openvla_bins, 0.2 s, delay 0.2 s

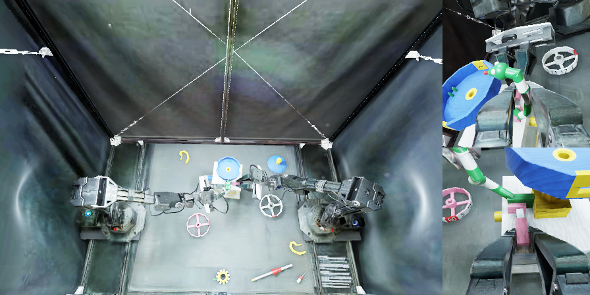R 79 168 1145, -90 11 42, 11 -88 46, 13. L 22 176 1061, 91 -15 38, 19 98 -7, 10. Camera 1236, 3 -46 -89

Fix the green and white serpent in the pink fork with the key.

125 128 127 128 128 128 2 128 129 128 129 129 128 0
